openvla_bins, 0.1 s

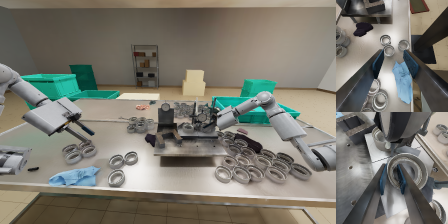R 227 100 682, -66 52 54, 38 -39 84, 19. L -350 105 492, 62 71 35, 1 44 -90, 39. Base. Camera 512, 1 -90 -43

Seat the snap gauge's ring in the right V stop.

128 128 128 128 128 128 86 128 128 128 128 128 128 103 128 128 128
